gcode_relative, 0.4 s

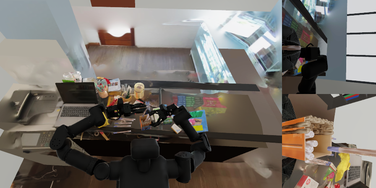R 386 -56 85, -18 83 -52, 98 20 -2, 72. L 405 -30 292, 21 -97 -14, -98 -22 1, 10. Camera -115 34 1206, 57 -3 -82, -3 -100 2

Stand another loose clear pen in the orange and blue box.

T1 G91 G1 X0.0 Y0.0 Z0.0 A0.0 B0.0 C0.0 S64.4
T2 G91 G1 X-0.1 Y0.0 Z-23.2 A0.0 B0.0 C0.0 S4.0
